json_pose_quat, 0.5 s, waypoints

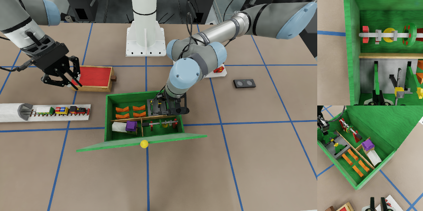R 504 -259 252, 22 26 -94, 76 -65 -1, 15. L 503 102 106, -22 -2 -98, 7 -100 0, 6. Camera 804 7 707, -41 7 -91, 6 100 5
{"right": {"position": [0.504, -0.259, 0.252], "rotation": [0.074, -0.896, -0.410, -0.156], "gripper": 0.015}, "left": {"position": [0.503, 0.102, 0.106], "rotation": [0.004, 0.993, 0.035, -0.109], "gripper": 0.006}}

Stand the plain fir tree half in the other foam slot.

{"right": {"gripper": 0.016}, "left": {"position": [0.503, 0.101, 0.099], "rotation": [0.005, 0.993, 0.035, -0.110], "gripper": 0.000}}
